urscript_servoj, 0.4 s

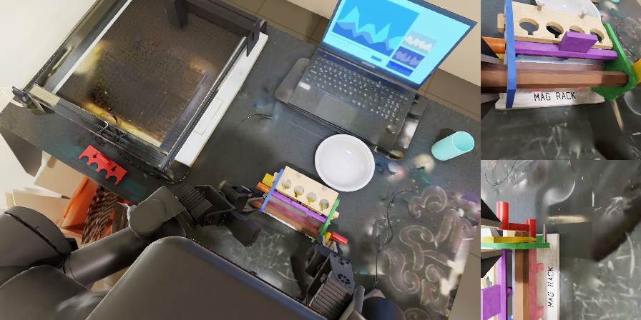R joints -1 -58 47 -140 87 -22 77, 266 -166 154, 50 0 -87, 0 100 0, 24. L joints 25 22 -30 -124 -61 19 -47, 284 40 93, 45 -47 -76, -86 0 -51, 31. Camera 166 16 899, 24 13 -96, 49 -87 0
servoj([-0.0243, -1.0091, 0.8174, -2.4482, 1.5266, -0.3908, 1.3481]) # right
rq_move(199) # right
servoj([0.4383, 0.3802, -0.5230, -2.1697, -1.0694, 0.3358, -0.8274]) # left
rq_move(182) # left

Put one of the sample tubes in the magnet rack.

servoj([0.1923, -1.1755, 0.7358, -2.6846, 1.5297, -0.0594, 1.4705]) # right
rq_move(154) # right
rq_move(255) # left
